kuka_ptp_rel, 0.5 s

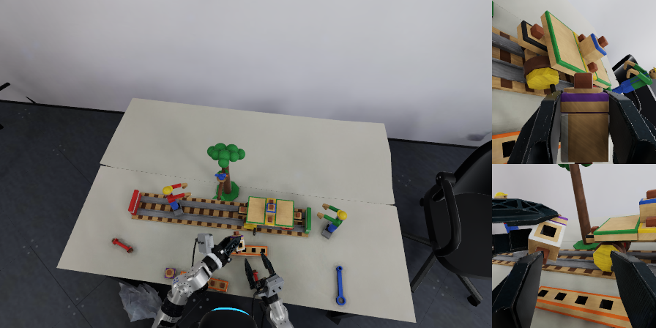R joints 1 -24 32 -14 25 -24 -3, 263 -45 97, 87 46 19, 49 -84 -22, 51. L joints -20 20 -7 -27 -83 36 30, 317 23 114, 79 -58 -20, -25 -60 76, 31. Camera 49 -21 1073, 49 3 -87, 9 -100 1

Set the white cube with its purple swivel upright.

R: PTP_REL {A1 -0.14, A2 0.12, A3 0.00, A4 0.17, A5 -0.01, A6 0.01, A7 0.01}
R: GRIP(51.1)
L: PTP_REL {A1 4.43, A2 -7.31, A3 -4.12, A4 0.48, A5 7.68, A6 -8.17, A7 -5.59}
L: GRIP(0.0)
